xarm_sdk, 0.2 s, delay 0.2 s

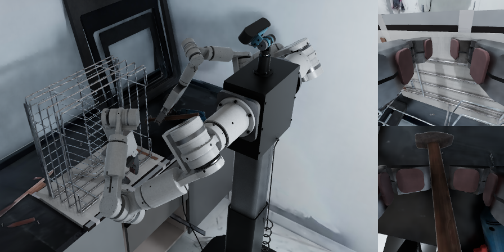R 629 -147 62, 46 9 -89, 19 -98 0, 3. L 467 269 46, 13 -33 -93, 5 94 -33, 45. Camera -589 1270 1299, 49 -67 -56, -81 -59 0
right.set_servo_cartesian([628.5, -146.6, 62.3, 180.0, -27.7, 11.0])
right.set_gripper_position(29)
left.set_servo_cartesian([467.4, 268.8, 46.1, -160.6, 8.2, 179.9])
left.set_gripper_position(378)

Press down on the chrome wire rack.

right.set_servo_cartesian([564.8, -103.9, 76.4, 181.3, -28.0, 41.9])
right.set_gripper_position(0)
left.set_servo_cartesian([468.0, 268.2, 42.3, -160.6, 8.2, 180.3])
left.set_gripper_position(376)
